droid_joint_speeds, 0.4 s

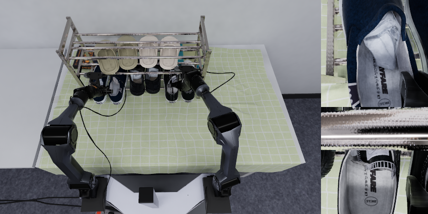R joints 18 116 -95 -1 50 19, 471 -147 125, 36 10 -93, 3 -99 -10, 5. L joints -2 103 -69 -14 23 15, 468 277 119, 59 -9 -80, -9 -99 5, 11. Camera -116 -35 1015, 47 1 -88, -1 -100 -1

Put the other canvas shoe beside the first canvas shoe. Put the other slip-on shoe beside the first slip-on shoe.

[-0.01, 0.00, 0.00, 0.02, -0.01, -0.04, 0.73, 0.02, 0.00, -0.02, -0.10, 0.01, 0.11, 0.73]
